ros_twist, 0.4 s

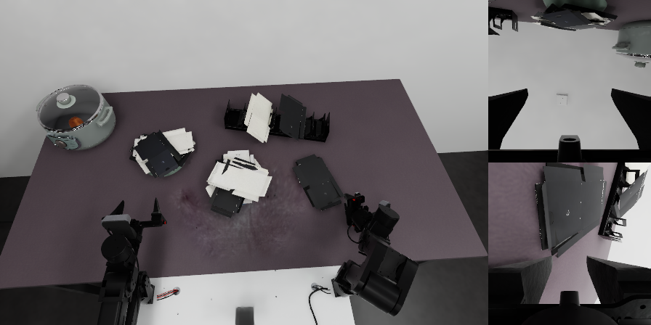R 280 -384 54, 85 14 -50, 48 17 86, 43. L 243 319 183, 99 0 -14, -1 100 -9, 106. Camera -97 -3 986, 51 -1 -86, -3 -100 -1

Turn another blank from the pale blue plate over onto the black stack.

right_twist: {linear: {x: -0.031, y: -0.006, z: 0.075}, angular: {x: 0.00, y: 0.00, z: 0.00}}
right_gripper: {position: 0.044}
left_twist: {linear: {x: 0.000, y: 0.000, z: 0.000}, angular: {x: 0.00, y: 0.00, z: 0.00}}
left_gripper: {position: 0.106}
